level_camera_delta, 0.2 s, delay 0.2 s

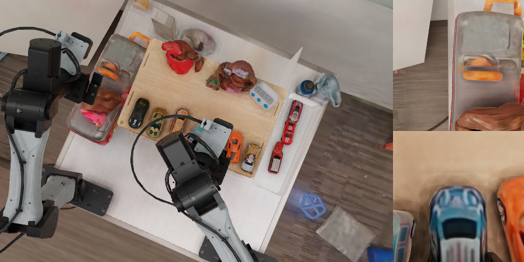R 32 1297 41, 25 87 42, 92 -8 -38, 29. L -256 1254 206, 19 89 42, 92 -1 -39, 97. Camera 1567, 0 100 6, 100 0 0

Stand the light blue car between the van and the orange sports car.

R499498500500500501471 L500500500500500500501
